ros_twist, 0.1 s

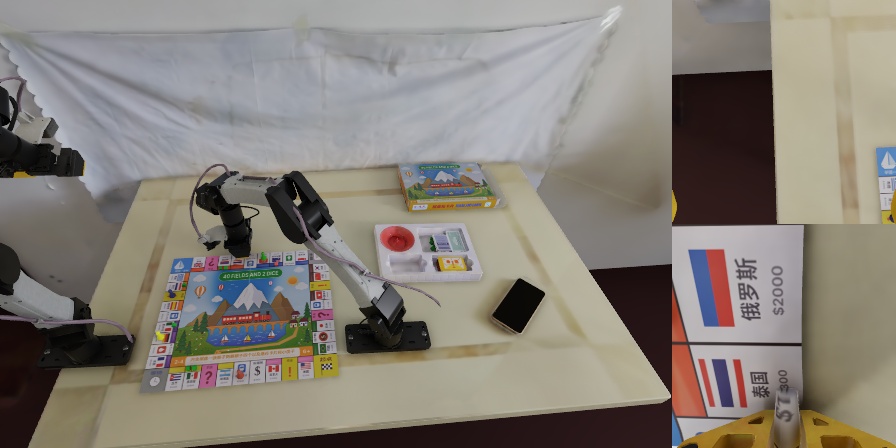R 282 22 14, -2 -5 -100, 100 4 -2, 9. L 275 390 328, 52 0 -85, -1 -100 0, 94. Camera -437 -198 863, 70 -4 -72, -5 -100 1

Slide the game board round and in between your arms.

right_twist: {linear: {x: -0.029, y: 0.001, z: -0.007}, angular: {x: 0.00, y: 0.00, z: 0.00}}
right_gripper: {position: 0.002}
left_twist: {linear: {x: 0.000, y: 0.000, z: 0.000}, angular: {x: 0.00, y: 0.00, z: 0.00}}
left_gripper: {position: 0.094}
